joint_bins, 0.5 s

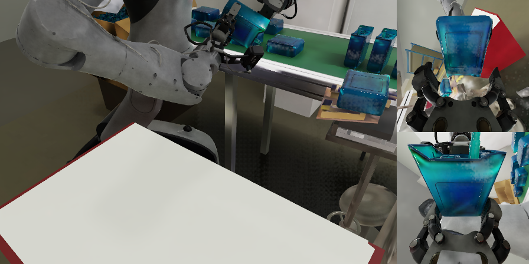R joints -74 -13 32 -118 87 -26 56, 232 -100 237, 17 93 34, -44 38 -82, 101. L joints 154 70 -127 -98 61 16 51, 293 -74 216, -34 -91 -23, -45 37 -82, 120. Camera 437 -924 501, -29 74 -61, 94 33 -5

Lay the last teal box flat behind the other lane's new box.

128 128 128 128 128 128 128 129 131 134 125 128 126 129 122 255
